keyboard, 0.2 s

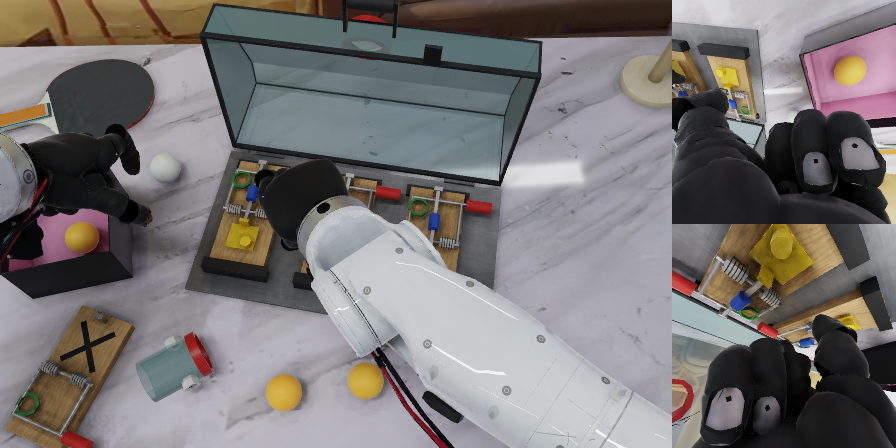R -72 634 356, -21 97 14, 1 14 -99, 34, tips -59 -108 191, -48 -152 203, -50 -116 104, -25 -109 113, -14 -107 107. L -256 572 345, 53 85 -3, -36 26 90, 65, tips -40 98 214, -24 172 218, -23 116 122, -2 109 119, 11 106 111. Camera 698, -3 88 48, 100 4 0

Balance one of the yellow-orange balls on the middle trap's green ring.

R> r1 s17 k1 q2 l1 z10 thumb -1 2 0 index -1 -2 1 L> a12 s1 k1 q2 j1 x9 thumb 3 3 0 index 3 -5 -1
